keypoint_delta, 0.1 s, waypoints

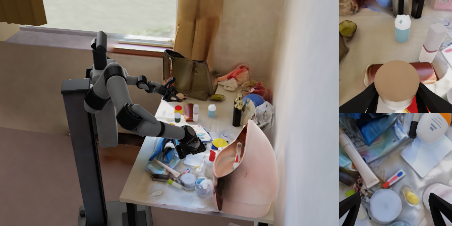R 89 1155 1341, -16 90 41, 91 -3 42, 85. L 58 1189 1899, 90 41 -14, -16 0 -99, 44. Camera 1287, 0 56 83, 100 0 0

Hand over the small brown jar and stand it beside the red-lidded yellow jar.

R497515484491500488498506495 L499514512513497536496497517
